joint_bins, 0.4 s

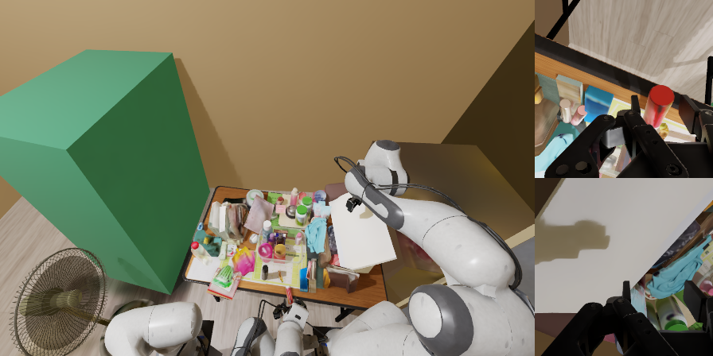R joints 35 -19 -38 -129 -13 113 -38, 467 -361 322, 0 0 -100, -65 76 0, 54. L joints 11 -68 -122 -147 -66 164 -75, 165 -112 20, 67 -9 -74, -18 94 -28, 44. Camera -102 -3 1123, 66 2 -75, 5 -100 2

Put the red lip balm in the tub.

128 128 128 128 128 128 128 157 128 128 128 128 128 128 127 12
